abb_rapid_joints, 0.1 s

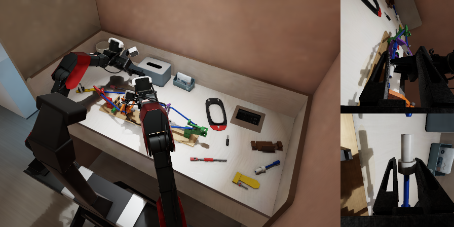R joints 45 132 -103 15 -8 -63, 413 52 94, 62 40 -67, 71 8 70, 19. L joints -7 140 -105 -1 -82 -33, 488 139 165, 9 -99 -12, -45 -15 88, 30. Camera -192 -428 854, 57 35 -74, 52 -85 0
T_ROB_R: MoveAbsJ [44.8,131.6,-102.6,15.5,-7.8,-62.9], vmax, fine, tool0;
T_ROB_R: g_MoveTo 19.3;
T_ROB_L: MoveAbsJ [-6.9,140.1,-104.6,-1.3,-81.6,-33.1], vmax, fine, tool0;
T_ROB_L: g_MoveTo 29.6;

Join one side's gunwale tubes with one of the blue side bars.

T_ROB_R: MoveAbsJ [44.5,131.4,-102.3,15.3,-7.7,-62.8], vmax, fine, tool0;
T_ROB_R: g_MoveTo 0.0;
T_ROB_L: g_MoveTo 29.7;
